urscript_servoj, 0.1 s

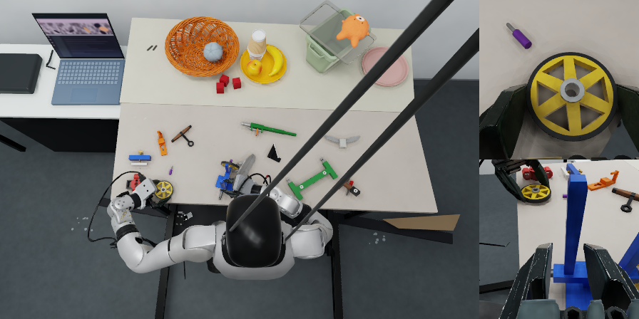R joints -21 -27 40 -41 23 42 17, 186 84 79, 25 90 -35, 97 -26 3, 26. L joints 18 66 18 23 -32 -15 -75, 182 304 12, 46 -62 -64, -81 -58 -1, 68. Camera -37 39 1046, 31 0 -95, 1 -100 1
servoj([-0.3736, -0.4644, 0.7017, -0.7147, 0.4010, 0.7301, 0.3010]) # right
rq_move(174) # right
servoj([0.3194, 1.1591, 0.3065, 0.3931, -0.5602, -0.2602, -1.3078]) # left
rq_move(44) # left

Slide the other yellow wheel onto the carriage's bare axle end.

servoj([-0.3947, -0.4359, 0.7292, -0.6865, 0.3768, 0.7307, 0.2839]) # right
rq_move(175) # right
rq_move(169) # left
